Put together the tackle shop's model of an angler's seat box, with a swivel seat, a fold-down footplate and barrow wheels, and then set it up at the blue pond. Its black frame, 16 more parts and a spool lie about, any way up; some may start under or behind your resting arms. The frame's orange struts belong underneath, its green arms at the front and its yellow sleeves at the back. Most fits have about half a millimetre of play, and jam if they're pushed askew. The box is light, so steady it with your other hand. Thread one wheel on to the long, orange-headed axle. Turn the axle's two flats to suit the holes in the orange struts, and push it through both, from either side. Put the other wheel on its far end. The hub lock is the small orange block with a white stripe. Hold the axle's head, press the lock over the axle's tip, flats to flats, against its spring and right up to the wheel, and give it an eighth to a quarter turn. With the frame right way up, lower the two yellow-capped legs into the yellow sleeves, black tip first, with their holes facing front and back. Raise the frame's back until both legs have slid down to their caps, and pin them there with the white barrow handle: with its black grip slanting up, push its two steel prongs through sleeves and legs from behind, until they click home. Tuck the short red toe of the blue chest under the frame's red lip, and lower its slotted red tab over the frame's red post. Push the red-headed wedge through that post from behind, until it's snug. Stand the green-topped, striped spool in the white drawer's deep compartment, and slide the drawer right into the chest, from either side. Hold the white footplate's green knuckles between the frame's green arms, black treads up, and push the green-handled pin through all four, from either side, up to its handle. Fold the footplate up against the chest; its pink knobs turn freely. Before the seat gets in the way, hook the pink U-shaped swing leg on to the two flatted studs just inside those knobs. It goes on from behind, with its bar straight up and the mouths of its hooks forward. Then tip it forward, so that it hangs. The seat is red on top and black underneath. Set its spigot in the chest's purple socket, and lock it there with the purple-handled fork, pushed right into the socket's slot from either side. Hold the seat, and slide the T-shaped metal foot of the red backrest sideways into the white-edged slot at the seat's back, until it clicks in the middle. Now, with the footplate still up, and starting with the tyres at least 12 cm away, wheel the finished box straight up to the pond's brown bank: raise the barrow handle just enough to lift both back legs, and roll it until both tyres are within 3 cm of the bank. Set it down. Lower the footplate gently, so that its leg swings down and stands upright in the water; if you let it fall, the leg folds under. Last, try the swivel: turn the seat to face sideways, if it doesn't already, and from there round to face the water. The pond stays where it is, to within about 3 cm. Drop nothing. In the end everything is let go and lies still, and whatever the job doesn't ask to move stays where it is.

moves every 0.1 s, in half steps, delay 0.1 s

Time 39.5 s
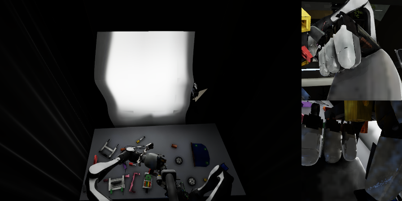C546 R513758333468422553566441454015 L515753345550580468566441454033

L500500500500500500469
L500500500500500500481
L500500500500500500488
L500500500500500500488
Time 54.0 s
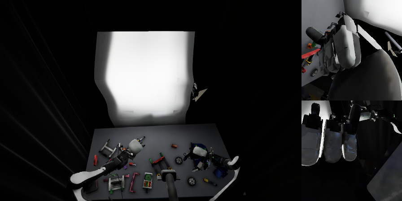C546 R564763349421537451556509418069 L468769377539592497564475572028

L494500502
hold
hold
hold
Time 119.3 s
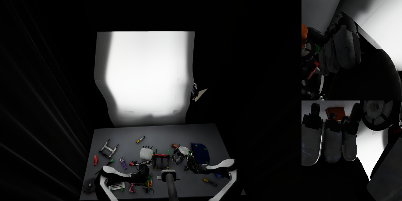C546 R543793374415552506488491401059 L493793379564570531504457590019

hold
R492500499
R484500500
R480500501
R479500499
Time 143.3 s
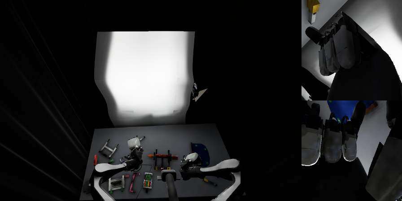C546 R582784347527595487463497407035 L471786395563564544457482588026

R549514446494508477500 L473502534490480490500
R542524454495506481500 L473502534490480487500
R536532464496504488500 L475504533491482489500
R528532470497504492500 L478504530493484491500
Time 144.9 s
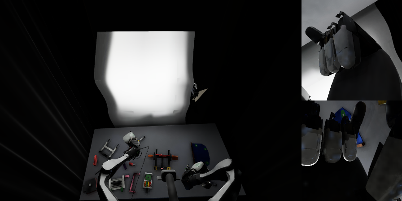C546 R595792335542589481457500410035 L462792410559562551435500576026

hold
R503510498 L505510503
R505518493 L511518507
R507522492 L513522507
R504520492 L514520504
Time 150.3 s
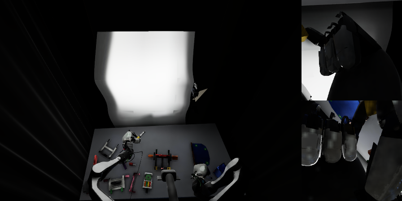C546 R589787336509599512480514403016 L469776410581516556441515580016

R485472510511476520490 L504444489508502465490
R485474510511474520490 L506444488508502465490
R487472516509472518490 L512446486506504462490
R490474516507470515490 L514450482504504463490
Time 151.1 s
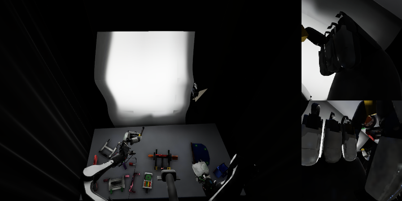C546 R577780339469594515514520403016 L474758403578468555458538582016

R489476521500466510490 L533478464491506466490
R487476523500466510490 L536482461490506465490
R487474526500466510490 L536486461487506464490
R485474527500466513490 L537492460487506467490
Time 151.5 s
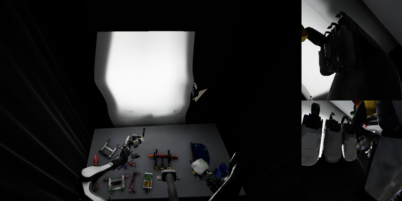C546 R573776341456590503534520408016 L480754396568453555472553580016

R484474528499466511490 L537494460486506466490
R482476529499466511490 L542498459486506466490
R478474530500466513490 L542500459485506468490
R476474531500466513490 L540498461484504467490
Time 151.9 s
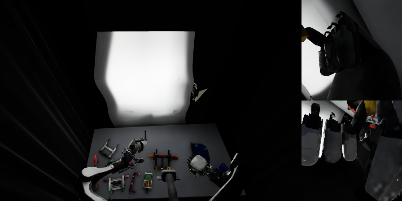C546 R568773343449585487553520418016 L486754389557443560488566574016

R474474531497466512490 L540498461483504465490
R471474531497466512490 L540498461482504468490
R466472534497466512490 L539498462482504468490
R460470537496466511490 L539496462481502466490
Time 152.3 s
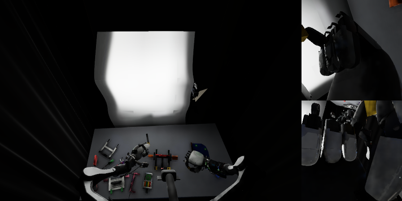C546 R563769345447578468570520432016 L492754382542440567505576565016

R454466539496466508490 L539496462482502468490
R448462544495466507490 L540496463482502468490
R444460545496470501490 L538494465482502468490
R442460546498476497490 L538494465481502466490
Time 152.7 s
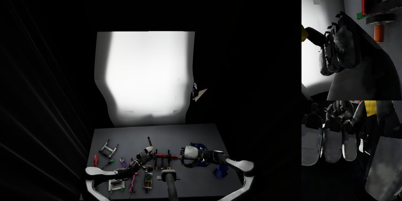C546 R555763349455573448584516449016 L497754375528442576523581553016

R458470533503486500490 L537494463481502466490
R476482521507494505490 L537494463481504466490
R491494505 L537494463480504468490
R498496501 L537494466481502469490
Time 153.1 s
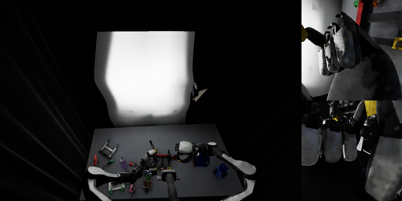C546 R549760354460573444588514456016 L503754369515449585543581541016

R497496500 L537494466480502468490
R497496500 L535494467480502468490
R497496500 L537492466480502468490
L535492467480502468490
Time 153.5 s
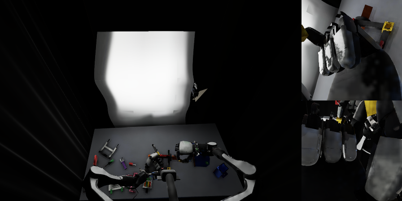C546 R549760354460573444588515456016 L508754364506460591558576530016

L535492467480504468490
L534494466478504469490
L532494467478502469490
L534494468478502469490
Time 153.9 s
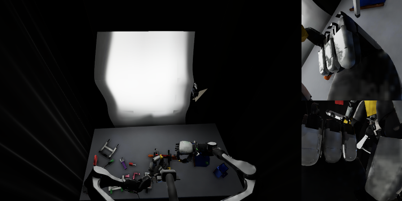C546 R549759354460573444589515456016 L513755358498477597575564517016

L534496468478502469490
L532496470478504469490
L532500470476504470490
L532500470476504470490
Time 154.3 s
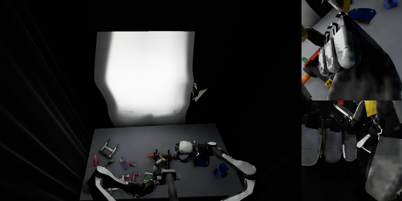C546 R549759354460573444589515456016 L518756352495496600587549506016

L530502471476502470490
L530506471476502470490
L529512472475502471490
L527514473476504473490
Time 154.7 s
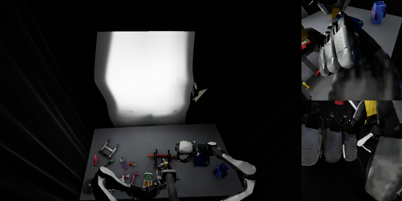C546 R549759354460573444589515456016 L522759347497516599595532498016

L524520479473502473490
L522522483475500474490
L520524484476500476490
L520522487480502478490
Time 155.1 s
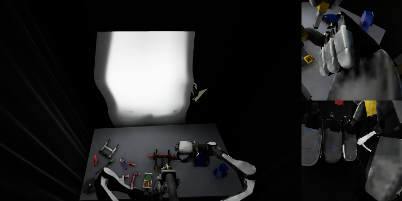C546 R549759354460573444589515456016 L526763343501534594599515493016

L515516490486502483490
L512512499494500489490
L508510504
L508510507499500496490
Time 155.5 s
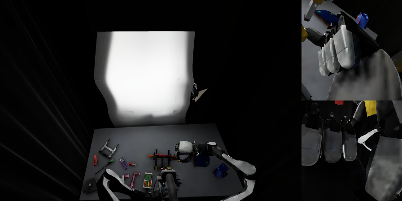C546 R549759354460573444589515456016 L528769341506546589600503492016

L507508505
L507508505500500497490
L507508505498500497490
L507508505
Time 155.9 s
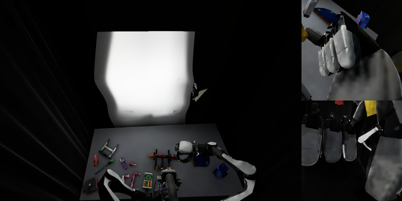C546 R549759354460573444589515456016 L528772341507547588600502492016

L505500503
L505496503
L504494502
L502494503
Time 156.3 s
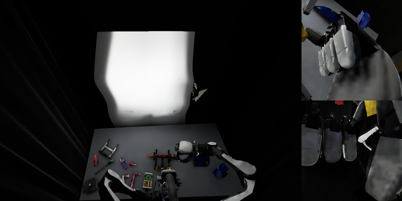C546 R549759354460573444589515456016 L529773342507548587600501492016

L502492503
L504492505
L502496503
L501496502
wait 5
L501508502500500497490
L500514503
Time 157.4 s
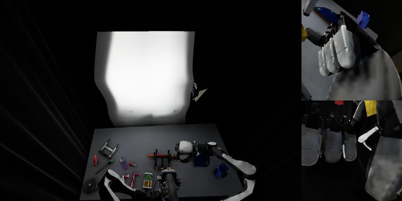C546 R549759354460573444589515456016 L529773342507548588600500492016

L498514501500500497490
L500512500
L501512502
L501514504
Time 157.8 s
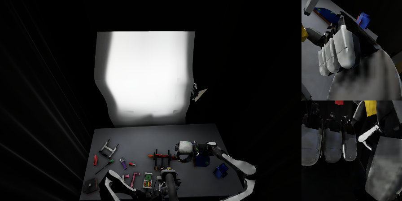C546 R549759354460573444589515456016 L529775343508547588600498492016

L501514504
L500514503
L500514503
L498510501
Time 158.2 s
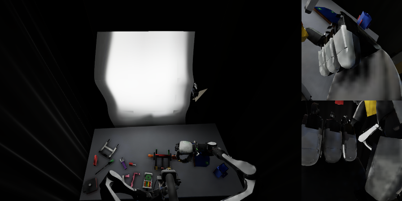C546 R549759354460573444589515456016 L529777344508547588600498492016

L500506500
hold
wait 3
L500506500
L500510503
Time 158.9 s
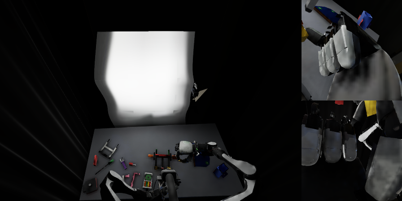C546 R549759354460573444589515456016 L529778344508547588600498492016

L500512503
L500512503
L500512503
L501512504
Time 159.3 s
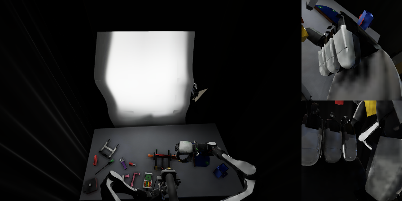C546 R549759354460573444589515456016 L529779345508547588600498492016

L501508502
hold
hold
hold
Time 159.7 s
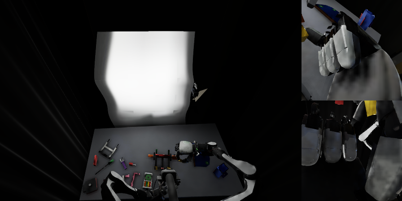C546 R549759354460573444589515456016 L529781345508547588600498492016

L500500500500502500518
L500500500500502500518
L500500500500500500514
L498500501498500501508
L498502501498500501507
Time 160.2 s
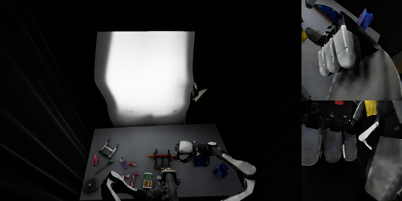C546 R549759354460573444589515456016 L529780345509547588600498491021

L498500501500500500506
L500500500500500500505
L500500500500500500505
L500500500500500500505
L500500500500500500505
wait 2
L495476484502502503500
L490450465505502506500
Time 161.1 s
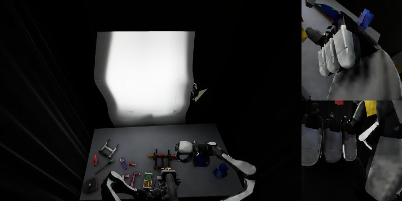C546 R549759354460573444589515456016 L529780345509547588600499491023

L489448463504502505500
L481454479510502513500
L471454492519502524500
L461456505522500528500
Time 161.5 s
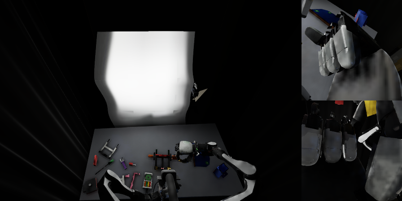C546 R549759354460573444589515456016 L527770339507540591599507489023

L460460511522498528500
L461466515524498527500
L461472515522498528500
L458478515522498531500
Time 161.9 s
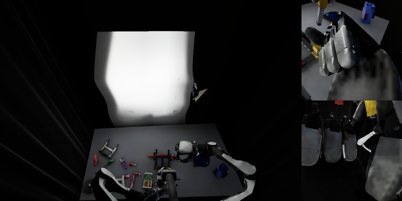C546 R549759354460573444589515456016 L521762340501524597596528493023

L456484515521498529500
L452488517519500531500
L452490517520500532500
L452494517519500534500
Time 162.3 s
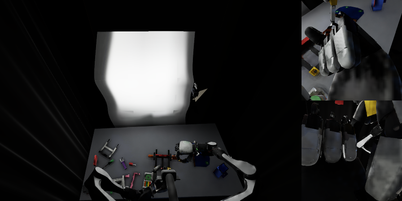C546 R549759354460573444589515456016 L513759343498507600588548499023

L452496517519498534500
L454496516519500534500
L454498516518500532500
L454500516519500534500
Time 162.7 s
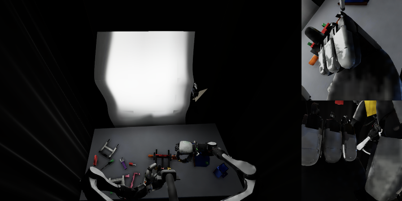C546 R549759354460573444589515456016 L505757346499492600575566506023

L452500517517500535500
R473500491501496494490 L456502515514500530500
R442500482503490490490 L460502514511500527500
R430496479502488493490 L467502510510500523500
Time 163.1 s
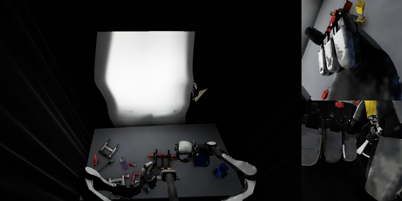C546 R549760355462574445589513456016 L499757348502481598560578514023

R419494475502484493490 L466500512510500523500
R419496478503484490490 L466500512513502526500
R425494483505488493490 L467500513510502523500
R423494480503486495490 L464500513510500523500
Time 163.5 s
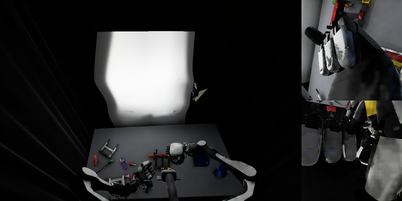C546 R535760350474578443594506465016 L492757350509472596545587521023

R423498477503484490490 L466500512511502527500
R430498482504486492490 L466502512509500524500
R423500480505486493490 L464500513509500521500
R420504476504484492490 L464500513511502524500
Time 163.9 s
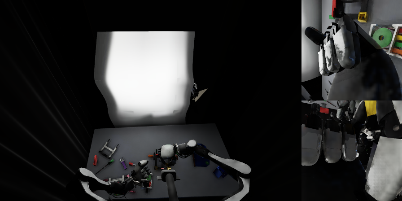C546 R524760347483580443596500472016 L487757352514468594533591526023

R427506479504486492490 L466500512509502524500
R431522481504484492490 L461500515509502524500
R435542482504484489490 L460500514511502527500
R448540485501488492490 L466500514510502523500
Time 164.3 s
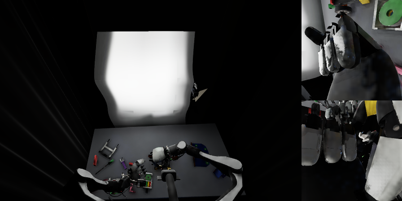C546 R511762343495582444598494482016 L481758353524464590517593532023

R465546497501492494490 L460498517509500524500
R482556509499494496490 L455498518512504531500
R493542511 L446498519513502536500
R497520502 L443496522513502536500
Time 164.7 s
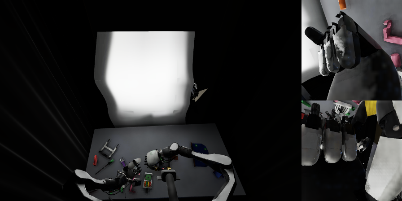C546 R505771343501583445599490488016 L475758356535463586500592539023

R498504497 L443496522513502536500
L443496522513502536500
L442496523513502536500
L442494523511502537500
